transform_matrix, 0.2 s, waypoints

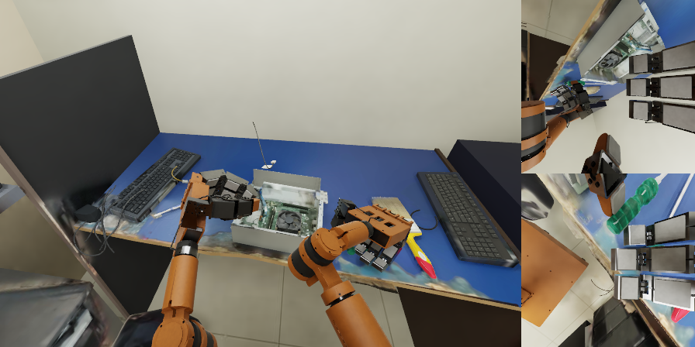R 522 -276 61, -22 41 -88, 33 89 33, 17, tips -135 -56 128, -132 -92 125, -90 -102 116, -69 -128 104. L 498 17 280, -1 -95 -30, 74 20 -64, 47, tips -135 60 128, -143 115 128, -116 140 127, -92 164 116. Base. Camera 82 -3 701, 78 0 -62, -1 -100 -1
right matrix: -0.918 0.327 -0.223 0.522 0.216 0.886 0.411 -0.276 0.332 0.329 -0.884 0.061; gripper: 0.017; thumb: -0.135 -0.056 0.128; index: -0.132 -0.092 0.125; middle: -0.090 -0.102 0.116; ring: -0.069 -0.128 0.104
left matrix: -0.675 0.738 -0.008 0.498 0.229 0.199 -0.953 0.017 -0.701 -0.645 -0.304 0.280; gripper: 0.047; thumb: -0.135 0.060 0.128; index: -0.143 0.115 0.128; middle: -0.116 0.140 0.127; ring: -0.092 0.164 0.116
base: 0.000 0.000 0.000

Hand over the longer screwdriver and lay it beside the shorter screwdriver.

right matrix: -0.919 0.326 -0.221 0.523 0.216 0.886 0.412 -0.276 0.330 0.331 -0.884 0.044; gripper: 0.016; thumb: -0.134 -0.056 0.128; index: -0.131 -0.092 0.125
left matrix: -0.675 0.738 -0.008 0.498 0.230 0.200 -0.952 0.017 -0.701 -0.645 -0.305 0.280; middle: -0.116 0.139 0.127; ring: -0.091 0.164 0.116
